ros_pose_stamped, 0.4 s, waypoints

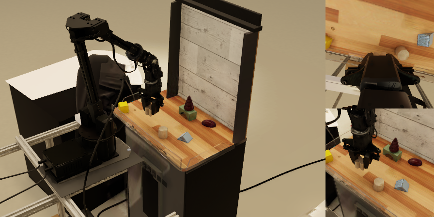R 208 44 77, 1 0 -100, 24 -97 0, 24. Camera -432 -883 775, 51 68 -53, 80 -60 0
pose: {position: {x: 0.2083, y: 0.0443, z: 0.0768}, orientation: {x: 0.992, y: 0.123, z: 0.004, w: 0.000}}
gripper: {position: 0.0236}

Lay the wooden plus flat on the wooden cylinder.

pose: {position: {x: 0.2097, y: 0.0053, z: 0.0677}, orientation: {x: 0.988, y: 0.156, z: 0.000, w: 0.003}}
gripper: {position: 0.0000}
